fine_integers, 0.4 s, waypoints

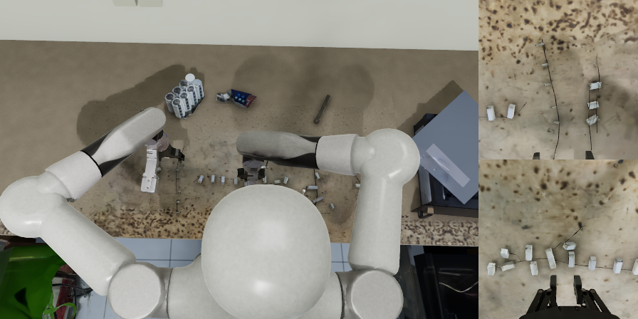R 368 -2 74, 1 0 -100, 0 100 0, 23. L 422 269 106, 3 -4 -100, 7 100 -4, 62. Camera -10 37 1220, 36 0 -93, 2 -100 1
36806,-186,7415,41,31332,-21,2313,42162,26900,10576,1088,31082,-596,6187

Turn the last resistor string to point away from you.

36880,998,7165,-588,31404,-34,2382,42163,27833,11682,1081,30991,-705,6940
